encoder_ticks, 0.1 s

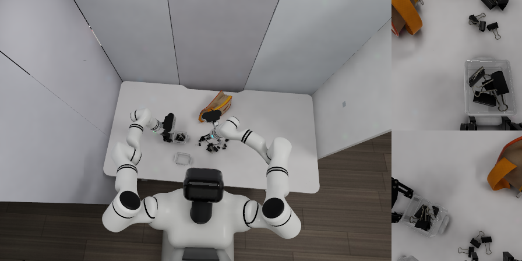R joints 60 103 -133 -65 -115 -63 213, 370 -25 76, 10 27 -96, 36 -91 -21, 40. L joints -52 -105 90 23 123 71 -78, 393 174 17, 0 -33 -94, -100 8 -2, 39. Camera 15 12 1276, 32 2 -95, 4 -100 0
2730,3221,535,1310,745,1336,4469,40,1459,853,3071,2311,3444,2854,1160,39

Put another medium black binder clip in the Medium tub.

2712,3179,523,1291,755,1314,4409,40,1459,853,3071,2311,3444,2854,1160,0
